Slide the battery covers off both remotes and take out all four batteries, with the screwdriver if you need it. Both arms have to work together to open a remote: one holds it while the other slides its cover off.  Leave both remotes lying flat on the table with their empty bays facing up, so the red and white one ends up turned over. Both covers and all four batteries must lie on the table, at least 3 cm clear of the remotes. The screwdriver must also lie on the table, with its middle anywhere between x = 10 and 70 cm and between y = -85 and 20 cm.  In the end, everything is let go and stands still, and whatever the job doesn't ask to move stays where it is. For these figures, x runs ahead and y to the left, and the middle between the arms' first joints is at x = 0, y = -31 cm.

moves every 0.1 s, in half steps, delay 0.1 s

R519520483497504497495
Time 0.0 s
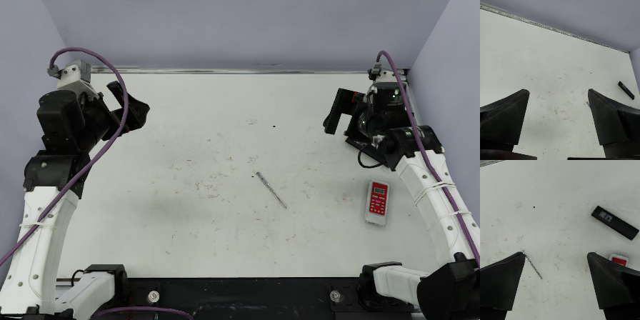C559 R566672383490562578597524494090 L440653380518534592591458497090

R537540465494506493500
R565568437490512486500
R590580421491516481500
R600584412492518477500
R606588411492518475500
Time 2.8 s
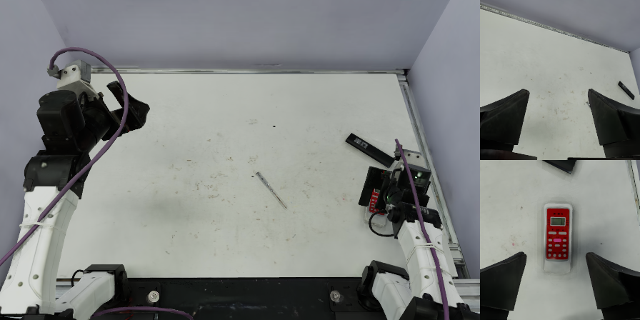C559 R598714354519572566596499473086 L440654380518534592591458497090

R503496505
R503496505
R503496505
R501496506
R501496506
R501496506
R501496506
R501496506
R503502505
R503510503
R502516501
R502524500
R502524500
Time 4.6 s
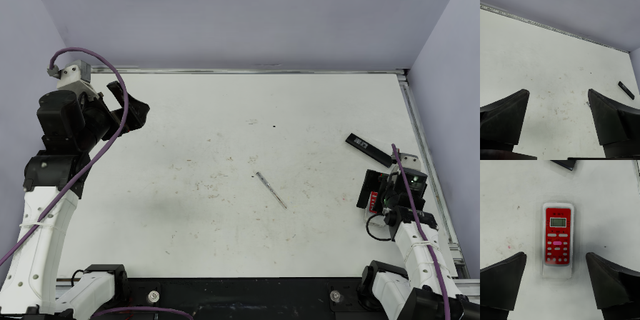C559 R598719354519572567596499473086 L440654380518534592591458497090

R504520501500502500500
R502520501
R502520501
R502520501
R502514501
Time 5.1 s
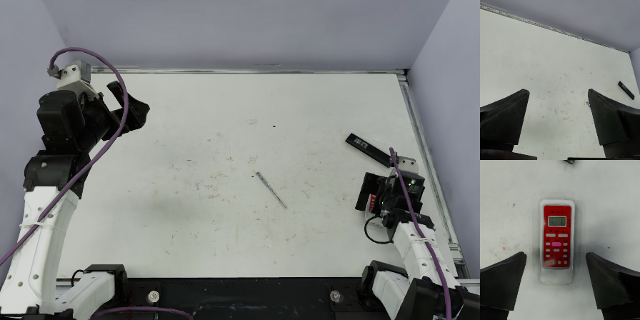C559 R598723354520572566596499473086 L440654380518534592591458497090

R502514501
R502516501
R502520500
R502522500
R502518501
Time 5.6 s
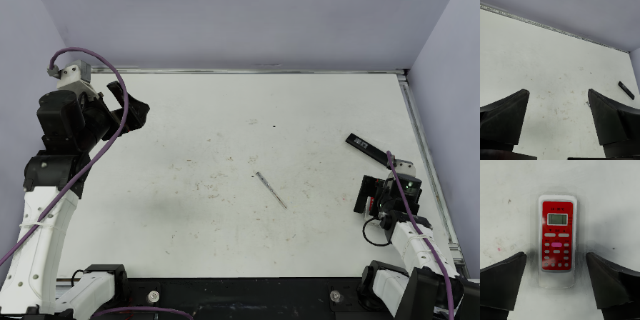C559 R598727354519573565596499473086 L440654380518534592591458497090

R502518501
R504518501
R504518501
R501522498
R501526496
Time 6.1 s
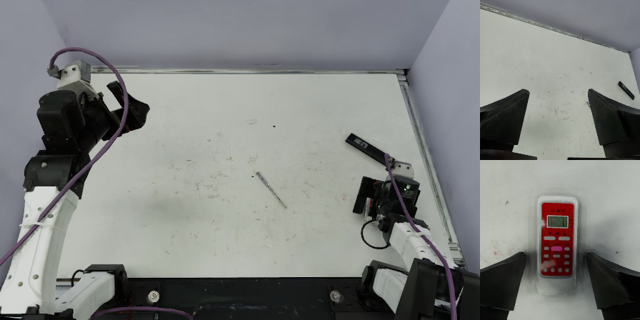C559 R598729355520571568596499473086 L440654380518534592591458497090

R500530492
R500500500500500500500
R500500500500500500500
R499502494
R498508492
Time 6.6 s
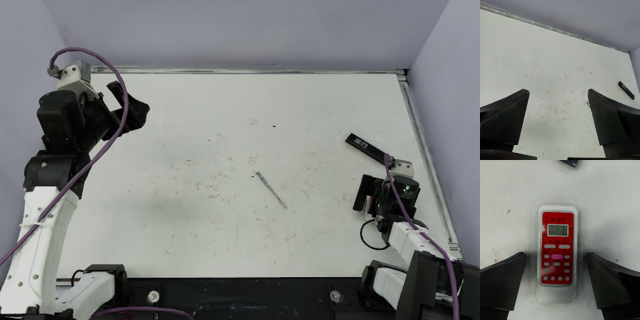C559 R599729358520568571596499473086 L440654380518534592591458497090

R498508492
R498512492494500501460 L500500500500500500495
R498516492494500501460 L500500500500500500495
R498516492494500501460
R498514490495500503460
R498512490494500501460
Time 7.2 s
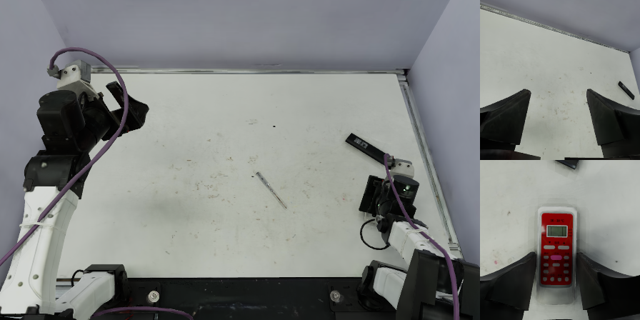C559 R599729358521567571596499473054 L440654380518534592591458497086

R497512488494500501460
R497514488494500501490
R497514488494500501490
R497480488492500502490
R497444486492500502490
R489408496496494501490
R483378514501488498490
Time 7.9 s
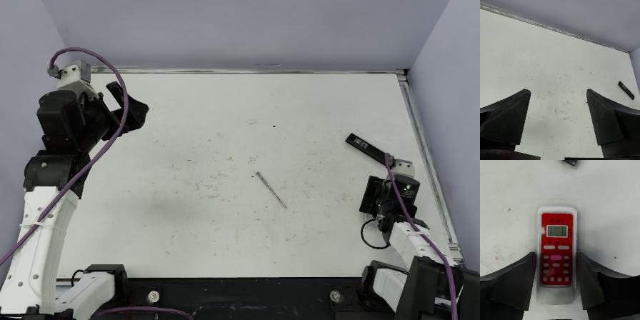C559 R599724357521568570596499473054 L440654380518534592591458497086

R459406543506466490490 L508510498494504493500
R431448557505446486490 L515522494490508486500
R414482572507432480490 L525540492482514476500
R412486587515426478490 L534556488476520467500
R410464604531424474490 L540562486470524460500
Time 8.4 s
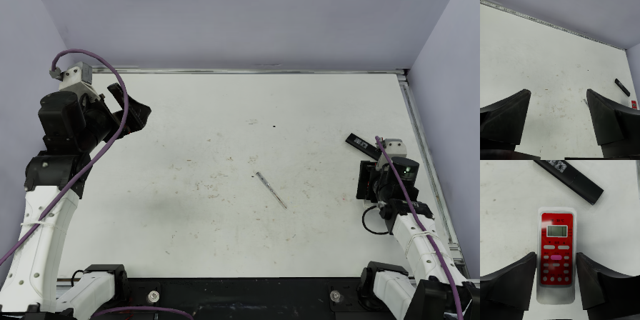C559 R588716366504567574600492501054 L442657380524537590587452497086

R406446613541422476490 L548564485469526456500
R395428613554422475490 L551558482470528454500
R386426609558422476490 L553554479472528453500
R378428599560422475490 L551548482474528453500
R374430592560422477490 L552540486477528454500
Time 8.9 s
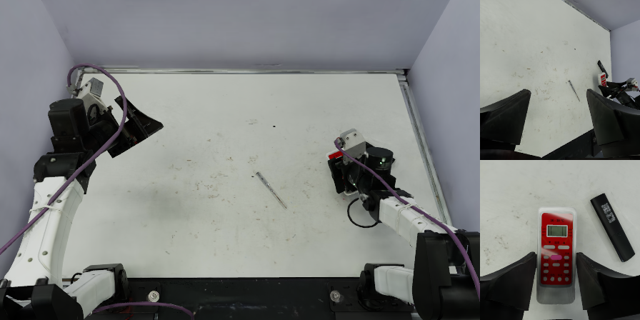C559 R570716379476556579587477543054 L449672377545547576573431500086

R370430583561424479490 L550538486479528454500
R366426575563424481490 L550536486478528452500
R360424558568426484490 L548536485478528452500
R356424545572426485490 L548534485480528451500
R353428531573428487490 L546532485480528451500
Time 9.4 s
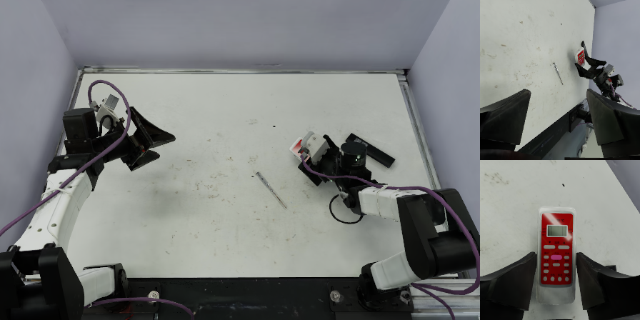C559 R550715386449543574560456567054 L456682375564546562555417505086

R351428523573428489490 L545532483480528451500
R353428512576430490490 L546528485480528451500
R354424502577430494490 L545528483480528451500
R358426482580432497490 L547526483483528453500
R360430465581434501490 L547524481483530453500
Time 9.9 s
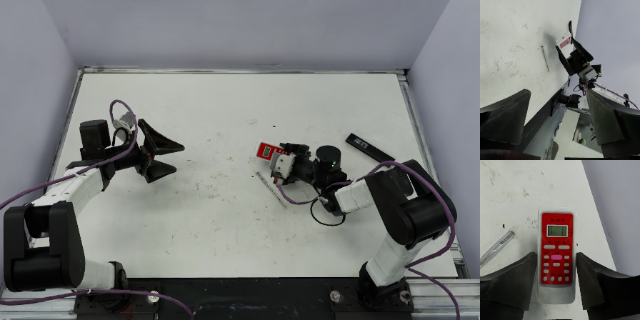C559 R523713386421526556523428566054 L464695373582536545531407518086

R361432453581434503490 L548524478482530451500
R363434444581434505490 L548522478484532450500
R384432454574444507490 L540514478487528456500
R403434464566454509490 L533500482493524463500
R440442479547470509490 L520480487504518474500
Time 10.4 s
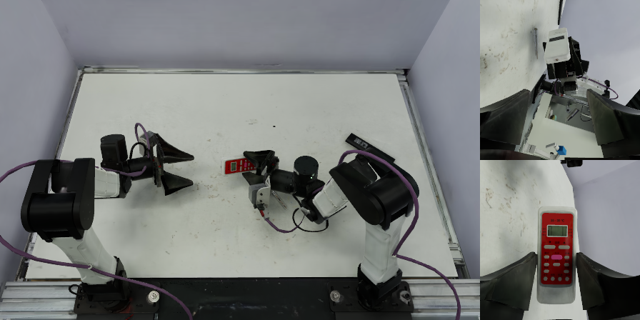C559 R501710375405511530502409541054 L471706370593520531509406534086

R463452492533482509490 L512470489510514483500
R481462498520490506490 L507470488510512491500
R484470502514494505490 L505480486507510494500
R486474503510494506490 L505488485503510495500
R486474503508496506490 L505488486503510495500
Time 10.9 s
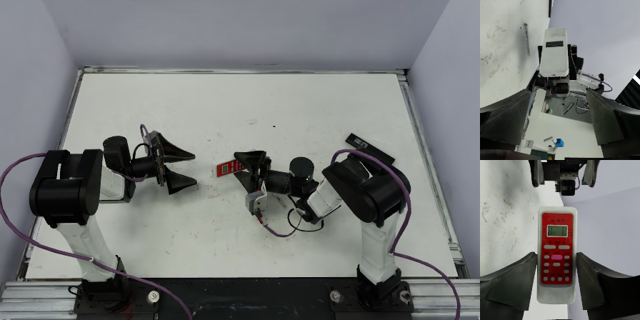C559 R498707374403507525501405531054 L472704371595514529505405530086

R486474503508496506490 L505490486501510496500
R487476505507496504490 L505492486501508498500
R487478505507496504490 L505494486500508498500
R487478505507496504490 L505494486500508498500
R487480505505496505490 L505494486500508498500
R487480505505496505490 L505494486500508498500
R487480505505496505490 L503494487501508498500
R487480505505496505490 L504494489501508498500
